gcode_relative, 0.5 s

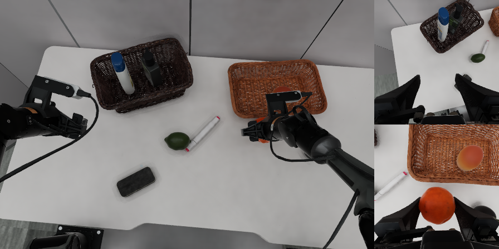R 360 -176 94, 32 6 -95, 21 -98 1, 69. L 290 329 236, 42 -8 -90, -18 -98 0, 81. Camera 69 21 855, 35 3 -94, 9 -100 0

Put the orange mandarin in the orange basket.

T1 G91 G1 X34.1 Y7.4 Z80.6 A-0.5 B1.4 C6.9 S28.3
T2 G91 G1 X0.0 Y0.0 Z0.0 A0.0 B0.0 C0.0 S80.8
